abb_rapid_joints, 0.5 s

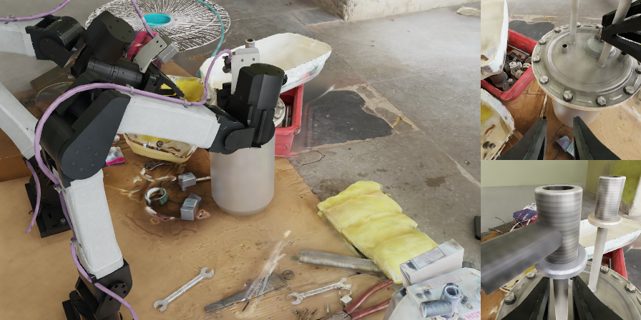R joints 11 87 57 16 -64 -12, 355 31 299, 24 96 -10, 97 -25 0, 17. L joints -42 49 53 -42 -35 -24, 253 90 284, 86 -1 -51, -1 -100 0, 20. Camera -86 -905 859, 35 74 -58, 90 -44 0
T_ROB_R: MoveAbsJ [10.8,86.8,56.9,16.3,-64.4,-12.5], vmax, fine, tool0;
T_ROB_R: g_MoveTo 17.0;
T_ROB_L: MoveAbsJ [-41.9,49.1,52.6,-41.8,-34.8,-24.2], vmax, fine, tool0;
T_ROB_L: g_MoveTo 20.3;

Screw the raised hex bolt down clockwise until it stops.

T_ROB_R: MoveAbsJ [10.9,89.1,53.8,19.0,-63.2,-11.8], vmax, fine, tool0;
T_ROB_R: g_MoveTo 0.0;
T_ROB_L: MoveAbsJ [-45.1,60.5,58.3,-46.2,-44.5,-38.3], vmax, fine, tool0;
T_ROB_L: g_MoveTo 19.5;
